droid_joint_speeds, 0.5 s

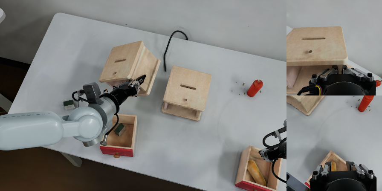R joints 68 39 -145 104 99 -22 -4, 429 -363 135, 21 11 -97, 56 -83 3, 40. L joints 9 -40 60 -106 -109 -24 -27, 570 74 180, 83 -37 -42, -3 -78 63, 9. Camera 109 -39 1094, 39 10 -91, 24 -97 0

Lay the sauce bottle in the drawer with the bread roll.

[-0.39, -0.19, 0.27, -0.13, 0.07, 0.60, 0.31, 0.40, -0.15, -0.56, 0.10, 0.07, 0.44, 0.18, -0.95, 1.00]
